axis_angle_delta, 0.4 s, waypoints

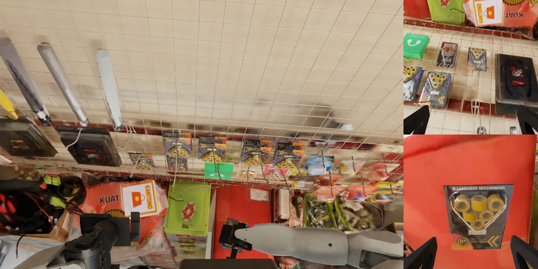R 347 -87 139, 15 -4 -99, 28 96 1, 75. L 297 253 618, 58 -5 -81, 1 100 -6, 89. Camera 79 53 1434, 49 -1 -87, 0 -100 1

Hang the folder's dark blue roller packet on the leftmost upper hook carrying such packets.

right position: 0.0 0.8 -4.3; rotation: -0.02 1.00 0.00 5.2; gripper: 7.6
